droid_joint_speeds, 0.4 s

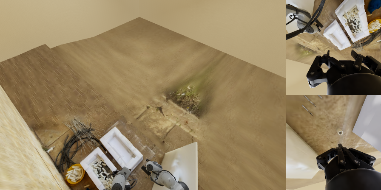R joints 37 17 -12 -133 -41 164 112, 525 -49 103, 37 -9 -92, 69 69 21, 2. L joints 0 -44 -6 -106 -1 92 -7, 348 233 689, 50 0 -87, -3 100 -1, 87. Camera 81 79 2026, 63 -5 -78, -7 -100 0

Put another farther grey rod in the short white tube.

[0.72, 0.12, -0.24, 0.08, -1.26, -0.62, 0.79, 1.00, 0.00, 0.00, 0.00, 0.00, 0.00, 0.00, 0.00, 0.00]
